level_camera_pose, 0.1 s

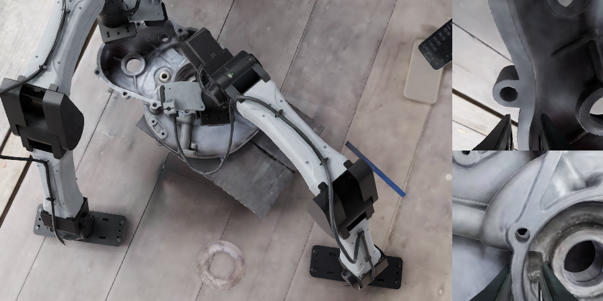R -48 918 226, -32 95 -1, -12 -3 99, 21. L -217 924 392, -1 100 0, 26 0 -97, 22. Camera 1066, 0 99 15, 100 0 0
R488730307468595499488497599021 L446731348499600500526500403022

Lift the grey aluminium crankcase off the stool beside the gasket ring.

R488729306467594498487497599000 L446732348499600499526499403000
